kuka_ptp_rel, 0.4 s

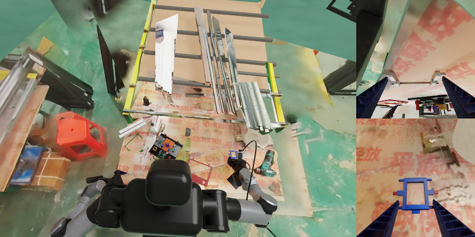R joints -1 -69 40 -83 33 6 17, 345 -480 11, 71 0 -71, 0 -100 0, 64. L joints 37 52 -5 -109 84 41 -9, 134 294 14, 26 -42 -87, 86 51 1, 103. Camera 10 -49 1379, 42 1 -91, 5 -100 1

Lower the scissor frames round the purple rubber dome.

R: PTP_REL {A1 -0.11, A2 -0.05, A3 0.01, A4 0.15, A5 0.17, A6 -0.28, A7 -0.07}
R: GRIP(32.7)
L: PTP_REL {A1 -0.45, A2 0.02, A3 -0.26, A4 0.30, A5 -0.12, A6 0.24, A7 -0.06}
L: GRIP(73.4)
